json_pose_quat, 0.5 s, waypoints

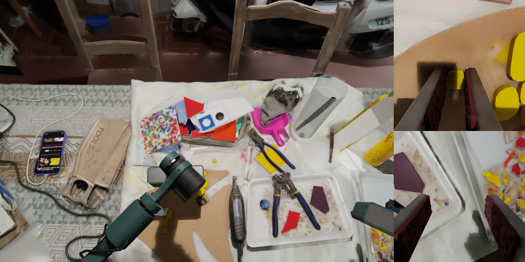R 373 -338 133, 30 -17 -94, -47 -88 1, 41. L 511 171 17, 15 0 -99, 4 -100 1, 12. Camera 231 101 848, 50 2 -87, 0 -100 -2
{"right": {"position": [0.373, -0.338, 0.133], "rotation": [0.046, 0.956, -0.238, 0.166], "gripper": 0.041}, "left": {"position": [0.511, 0.171, 0.017], "rotation": [0.003, 0.997, 0.019, 0.076], "gripper": 0.012}}

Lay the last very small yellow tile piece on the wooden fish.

{"left": {"position": [0.508, 0.170, 0.034], "rotation": [0.006, 0.997, -0.001, 0.080], "gripper": 0.034}}
